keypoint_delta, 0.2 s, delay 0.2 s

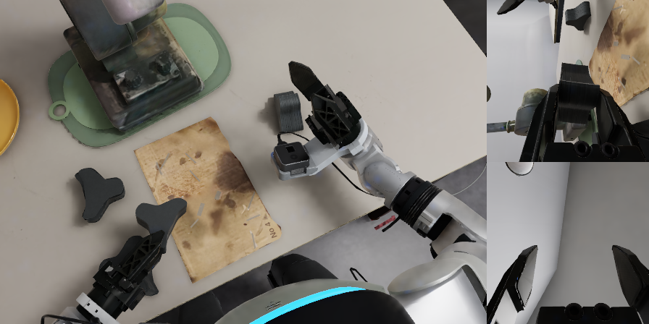R 75 449 255, -59 -77 23, 26 -45 -86, 69. L -117 586 85, 58 18 79, -11 98 -14, 32. Camera 681, 0 95 32, 100 0 0

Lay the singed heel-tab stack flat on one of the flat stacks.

R500500500499502504501498496 L496477421428481536418544531
